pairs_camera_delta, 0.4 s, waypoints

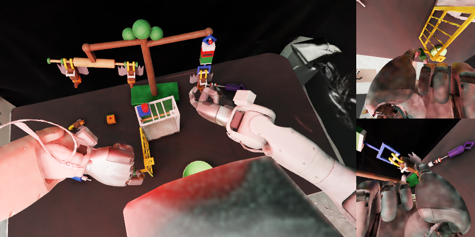R 86 -102 719, -13 -84 53, 99 -11 7, 42, tips -47 -71 200, -43 -120 199, -23 -78 100, -3 -80 92, 15 -86 82. L -130 152 628, 22 14 97, 97 9 -23, 16, tips -40 88 192, -40 112 193, -19 78 98, 0 79 93, 19 85 82. Camera 806, 0 -36 -93

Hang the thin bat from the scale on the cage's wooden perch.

R: position x=-5 y=-17 z=+14 rotation rx=+10.8 ry=+0.2 rz=+1.0 grip=+3 thumb thumb_x=+0 thumb_y=+0 thumb_z=+0 index index_x=+0 index_y=+0 index_z=+0 | L: position x=+0 y=+0 z=+0 grip=-16 thumb thumb_x=+0 thumb_y=+0 thumb_z=+0
